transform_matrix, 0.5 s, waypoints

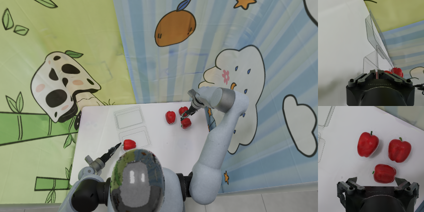R 472 -273 143, -5 23 -97, 51 -83 -23, 97. L 334 208 56, 74 -58 -34, 11 -41 91, 7. Camera -44 -47 1294, 48 -3 -88, -5 -100 0
right matrix: 0.859 0.511 -0.048 0.472 0.507 -0.830 0.234 -0.273 0.080 -0.226 -0.971 0.143; gripper: 0.097
left matrix: 0.664 0.106 0.740 0.334 0.709 -0.405 -0.578 0.208 0.239 0.908 -0.344 0.056; gripper: 0.007

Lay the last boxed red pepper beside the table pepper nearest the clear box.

right matrix: 0.601 0.799 -0.038 0.428 0.769 -0.563 0.303 -0.159 0.220 -0.211 -0.952 0.147; gripper: 0.098
left matrix: 0.664 0.106 0.740 0.334 0.708 -0.405 -0.578 0.208 0.239 0.908 -0.344 0.056; gripper: 0.000
